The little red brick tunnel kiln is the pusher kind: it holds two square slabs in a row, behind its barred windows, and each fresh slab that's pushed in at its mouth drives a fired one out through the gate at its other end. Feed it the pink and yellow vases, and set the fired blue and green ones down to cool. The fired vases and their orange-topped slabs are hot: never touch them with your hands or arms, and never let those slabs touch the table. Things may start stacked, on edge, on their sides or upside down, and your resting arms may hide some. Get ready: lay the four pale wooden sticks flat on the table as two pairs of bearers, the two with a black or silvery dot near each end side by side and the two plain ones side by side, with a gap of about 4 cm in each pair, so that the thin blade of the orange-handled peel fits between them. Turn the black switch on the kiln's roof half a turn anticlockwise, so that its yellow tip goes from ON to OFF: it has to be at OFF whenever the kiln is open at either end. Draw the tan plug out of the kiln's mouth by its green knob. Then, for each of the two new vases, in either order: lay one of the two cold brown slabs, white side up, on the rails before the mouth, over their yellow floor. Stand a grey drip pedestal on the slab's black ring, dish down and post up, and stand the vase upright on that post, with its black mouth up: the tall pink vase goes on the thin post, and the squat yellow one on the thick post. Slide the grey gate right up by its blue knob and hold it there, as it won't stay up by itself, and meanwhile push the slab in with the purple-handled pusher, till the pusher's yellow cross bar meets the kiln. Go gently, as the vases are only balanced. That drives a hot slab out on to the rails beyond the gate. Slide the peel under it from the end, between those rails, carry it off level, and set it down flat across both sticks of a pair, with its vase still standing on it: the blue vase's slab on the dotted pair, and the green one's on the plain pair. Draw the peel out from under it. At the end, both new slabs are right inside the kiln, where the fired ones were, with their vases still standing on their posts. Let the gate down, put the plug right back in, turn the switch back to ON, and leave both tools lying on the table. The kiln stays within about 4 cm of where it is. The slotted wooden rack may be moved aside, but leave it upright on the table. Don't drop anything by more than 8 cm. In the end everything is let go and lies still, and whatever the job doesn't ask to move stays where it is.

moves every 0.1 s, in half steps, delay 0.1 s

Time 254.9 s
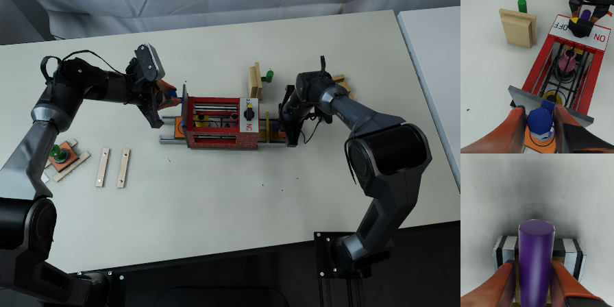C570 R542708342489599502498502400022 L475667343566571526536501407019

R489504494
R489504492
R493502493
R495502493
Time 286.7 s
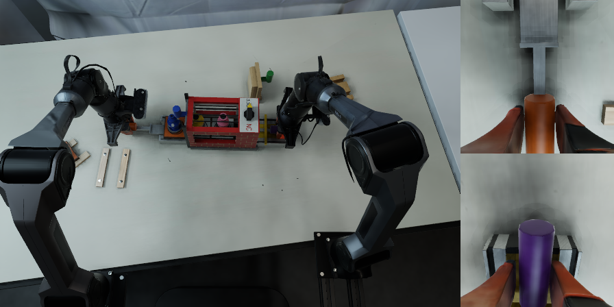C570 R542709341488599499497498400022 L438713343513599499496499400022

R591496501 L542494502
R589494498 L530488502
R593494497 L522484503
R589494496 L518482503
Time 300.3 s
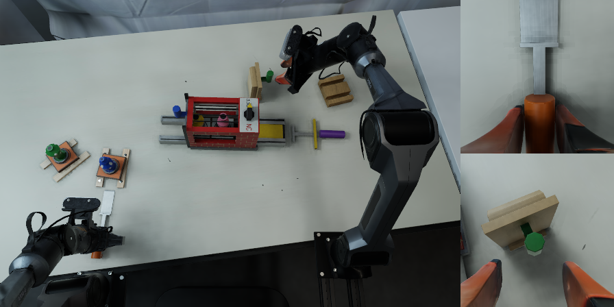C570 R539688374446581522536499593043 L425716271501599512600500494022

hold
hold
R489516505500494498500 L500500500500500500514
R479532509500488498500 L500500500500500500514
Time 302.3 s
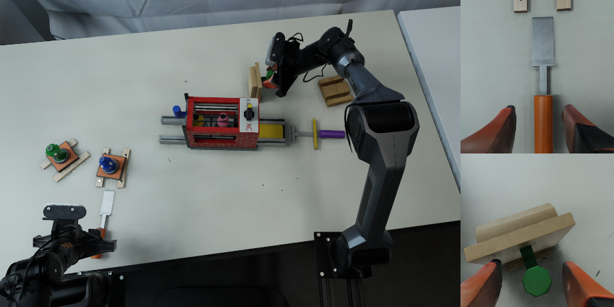C570 R531698377445582517528500596043 L424698272498592540600505494035

L498480512514500502500
L501486510508500501500
L499490506
L497492506
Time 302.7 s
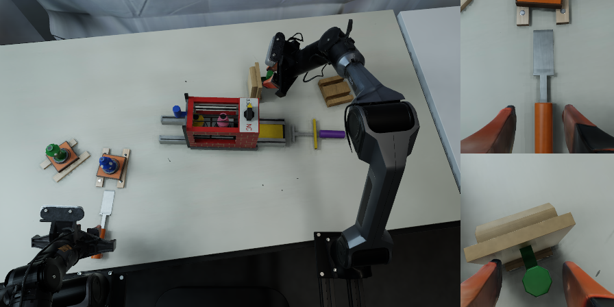C570 R531698377445582517528500596043 L424696273498589545600505494035

L497492506
L499492508
L499492508
L497492506
L497492506
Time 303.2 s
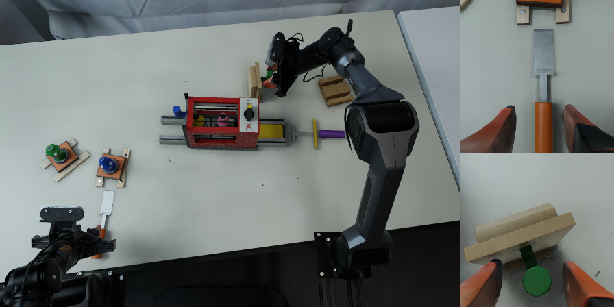C570 R531698377445582517528500596043 L424696273498589545600505494035

L497494506
L499496504
hold
hold
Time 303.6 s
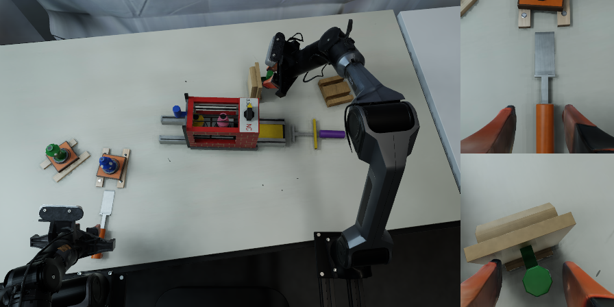C570 R531698376445582517528500596043 L424696274497589545600506494035

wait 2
R502500500500500500465
R500500500500500500465
R500500500500500500479
R500500500500500500490
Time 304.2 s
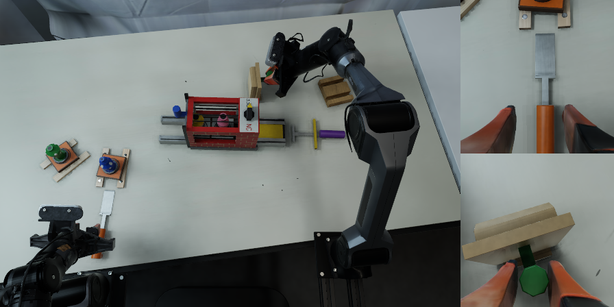C570 R531698377445582517529500596019 L424695274497589546600506494035

R500500500500500500490
R500500500500500500491
R506474499
R513446496
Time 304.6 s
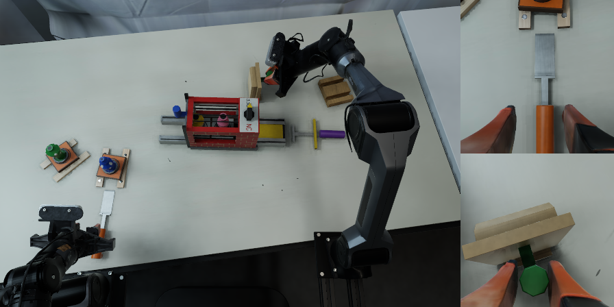C570 R531698377445582517529500596019 L424695274498589546600506494035

R538438485500502498490
R558434476502504498490
R567438471504504499490
R563454454504504501490
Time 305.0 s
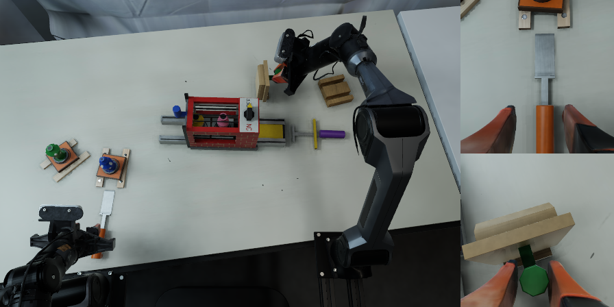C570 R538692374446582517531501595019 L424695274498589546600506494035

R555466439504504501490
R548470434504504501490
R526474431506504501490
R506480428508506501490
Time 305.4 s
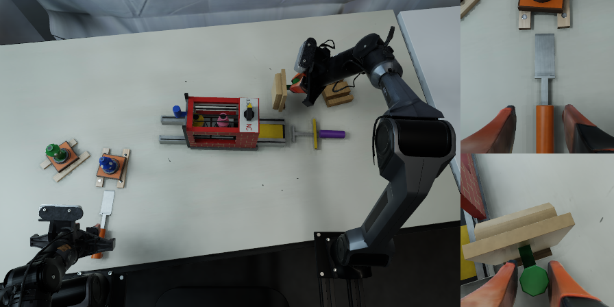C570 R547689364447583518535502594019 L424695274498589546600506494035

R494484424508506501490
R479488430506504501490
R472492442506504501490
R468492455508502501490
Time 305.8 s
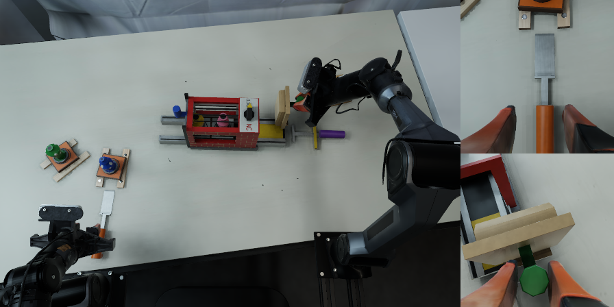C570 R548689351448583520539502592019 L424695274498589546600506494035

R469492463508500501490
R474490472506500501490
R476494483
R477498491
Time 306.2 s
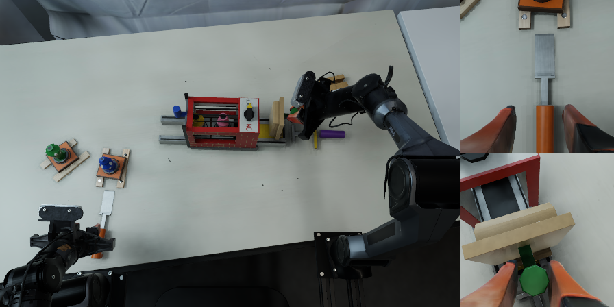C570 R544690344448583522540501592019 L424695274498589546600506494035

R480500495
R482498497
R482498497506498501490
R482500497
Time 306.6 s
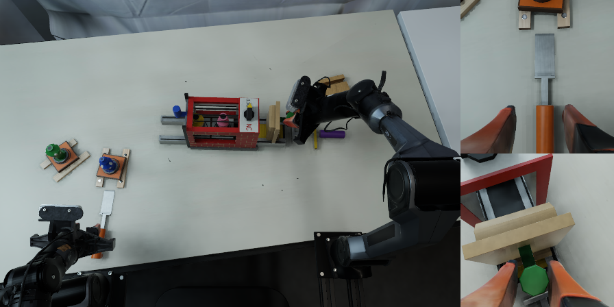C570 R542692342448583522541501591019 L424695274498589546600506494035

R482500497
R486498496
R488498496
R491498495
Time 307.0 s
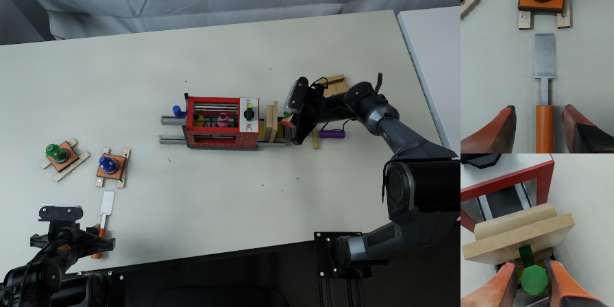C570 R540692343448582524541500591019 L424695274498589546600506494035

R491498495
R493498495
R493498495
R493498495
R494498497
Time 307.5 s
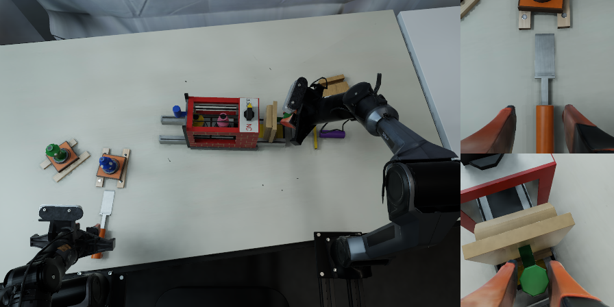C570 R540692343448582524541499591019 L424695274498589546600506494035

R496498497
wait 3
R494498499
R488498498502496502490
R488498500
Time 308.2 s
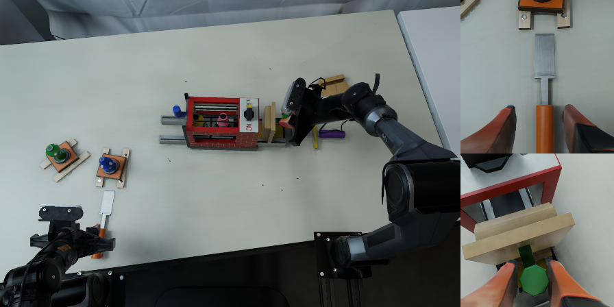C570 R539692342448582523540499592019 L424695274498589546600506494035

R488498502
R486498502
R487498504
R487498506
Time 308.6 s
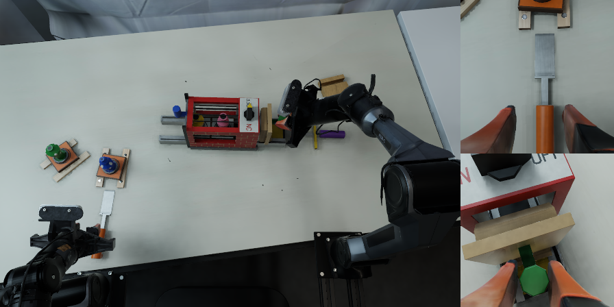C570 R536692341447582522537499593019 L424695274498589546600506494035

R486498510
R488498510
R486498510
R500500500500500500490
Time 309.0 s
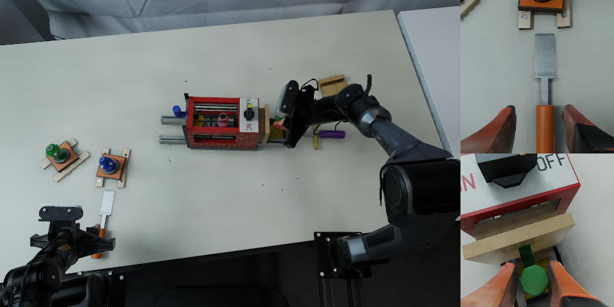C570 R535692341447582522536498593019 L424695274498589546600506494035

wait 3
R504500503
R508500503
R508500503500502502490
R508498503
R507498505
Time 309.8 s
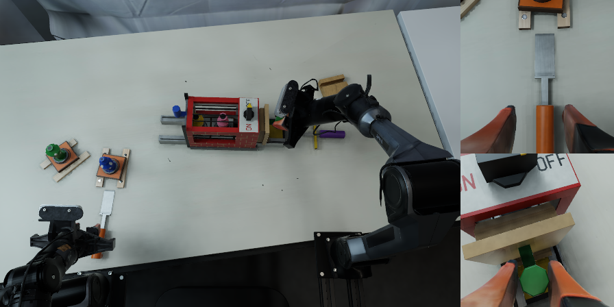C570 R535692341446581522536498593019 L424695274498589546600506494035

R505498507
R505498507
R503498506
R503498506
R503498506
R505498507
R503498506
R503498506
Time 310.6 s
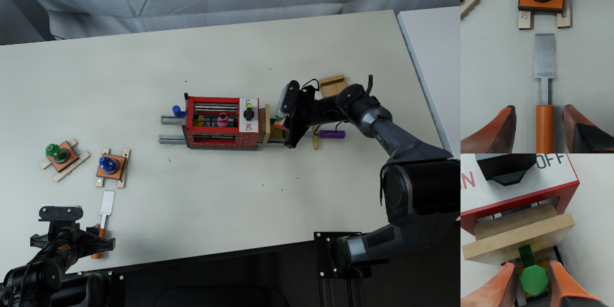C570 R536692341446581522536499593019 L424695274498589546600506494035

R501498506
R501498506
R499498504
hold
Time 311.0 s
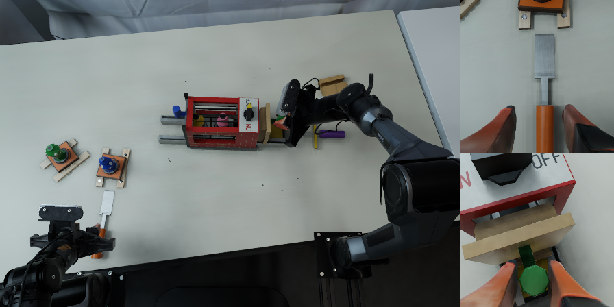C570 R536692341446581522537499593019 L424695274498589546600506494035

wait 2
R498500502498500502490
R495500503
R492502503
R490502501
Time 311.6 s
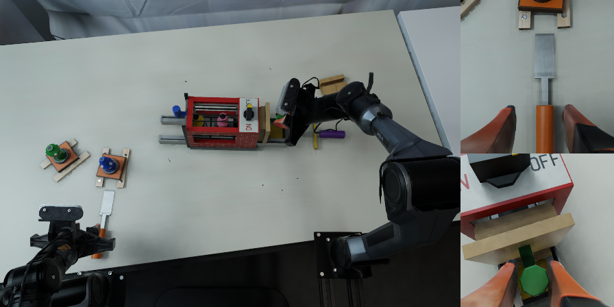C570 R535692342446581522536499593019 L424695274498589546600506494035

R488502500
R488500502
R487500504
R487500504
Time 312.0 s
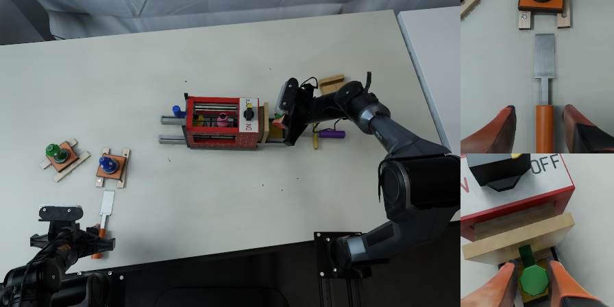C570 R534692342445581521536500593019 L424695274498589546600506494035

R486500502
R486500502
R487500504
R489500507
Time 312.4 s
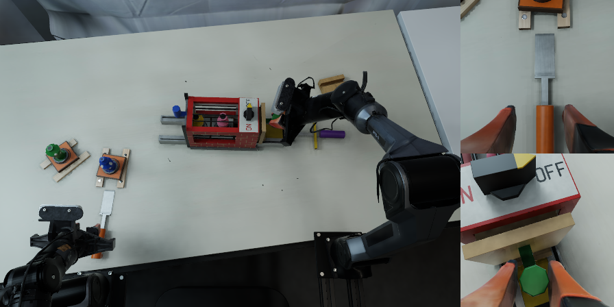C570 R533692342445581520536501593019 L424695274498589546600506494035

R489500507
R489500505
R491500505
R495500505
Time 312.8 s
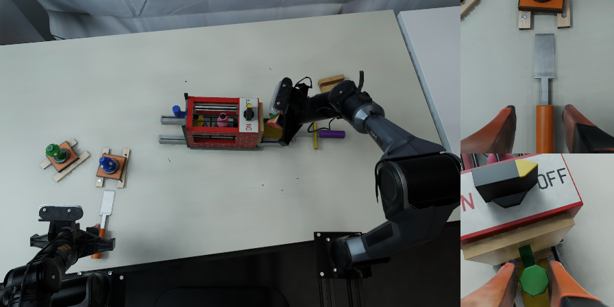C570 R531692342445581520536501593019 L424695274498589546600506494035

R495500503
R495500503
R495500503
R495500503
R500500500
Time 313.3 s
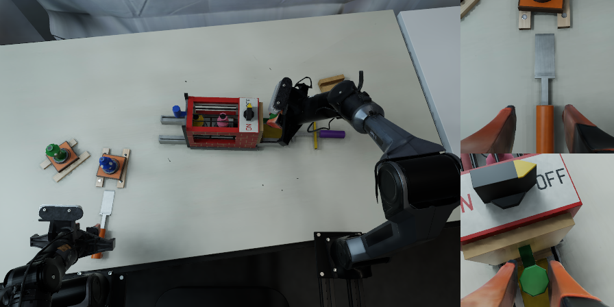C570 R531692342445581521536501593019 L424695274498589546600506494035

R500500500
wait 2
R500500500500500500518
R500500500500500500518
R500500500500500500513
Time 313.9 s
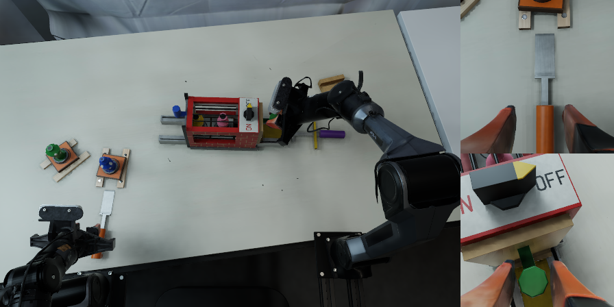C570 R531692342445581521537501593029 L424695274497589546600506494035

hold
hold
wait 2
R517480492
R532460486
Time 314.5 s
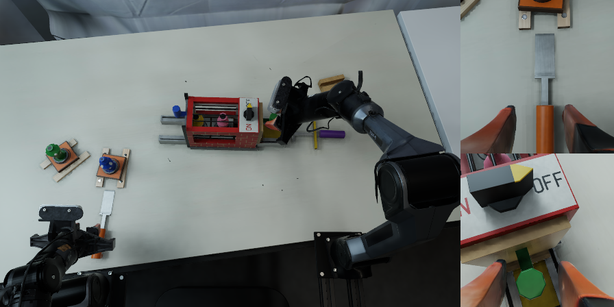C570 R531692343445581522537500593036 L424695274497589546600506494035

R529438482503488492500
R517426482508480485500
R502432484513470478500
R496444487516468474500
